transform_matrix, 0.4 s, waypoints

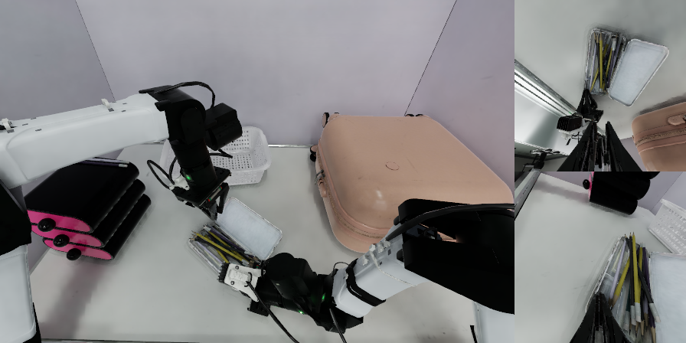R 171 52 26, 37 80 -48, 92 -24 31, 0. L 248 97 185, -7 -18 -98, 87 -48 3, 14. Camera -88 6 601, 75 0 -66, 2 -100 2
right matrix: -0.131 0.921 0.367 0.171 0.550 -0.240 0.800 0.052 0.825 0.306 -0.476 0.026; gripper: 0.000
left matrix: 0.479 0.875 -0.073 0.248 0.856 -0.483 -0.184 0.097 -0.196 0.026 -0.980 0.185; gripper: 0.014

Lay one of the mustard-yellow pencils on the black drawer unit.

right matrix: -0.128 0.925 0.358 0.171 0.568 -0.227 0.791 0.051 0.813 0.304 -0.496 0.024
left matrix: 0.450 0.883 -0.132 0.233 0.854 -0.469 -0.225 0.052 -0.261 -0.012 -0.965 0.071; gripper: 0.013
